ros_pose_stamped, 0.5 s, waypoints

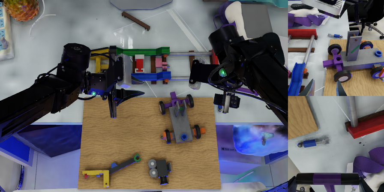R 323 -245 100, 20 -16 -97, 94 -23 24, 63. L 316 -11 120, 3 -94 -34, -100 -2 -3, 23. Camera -5 -2 855, 37 -2 -93, -4 -100 1
right_pose: {position: {x: 0.3228, y: -0.2450, z: 0.1002}, orientation: {x: 0.784, y: 0.607, z: 0.029, w: 0.127}}
right_gripper: {position: 0.0633}
left_pose: {position: {x: 0.3156, y: -0.0114, z: 0.1197}, orientation: {x: 0.580, y: -0.579, z: 0.418, w: 0.393}}
left_gripper: {position: 0.0230}

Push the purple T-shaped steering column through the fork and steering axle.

right_pose: {position: {x: 0.3335, y: -0.1997, z: 0.1470}, orientation: {x: 0.865, y: 0.425, z: 0.249, w: 0.093}}
right_gripper: {position: 0.0232}
left_pose: {position: {x: 0.3156, y: -0.0114, z: 0.1198}, orientation: {x: 0.579, y: -0.579, z: 0.418, w: 0.393}}
